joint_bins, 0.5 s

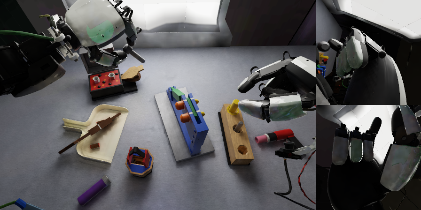R joints -54 -39 37 43 54 -33, 391 -133 194, 24 96 11, -97 24 7, 25, tips 47 97 69, 48 47 72, 23 73 8, 36 71 -7, 49 71 -22. L joints 30 -61 80 28 -49 46, 544 110 200, 15 -60 -79, 50 -64 58, 19, tips 28 -96 75, 28 -49 77, 18 -73 13, 35 -70 1, 50 -70 -13. Camera 166 30 500, 57 2 -82, -2 -100 -4

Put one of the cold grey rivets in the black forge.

132 128 125 146 122 87 83 128 128 128 128 128 128 128 128 128 128 128 128 128 128 128 121 126 136 157 147 123 0 128 128 128 128 128 128 128 128 128 128 128 128 128 128 128
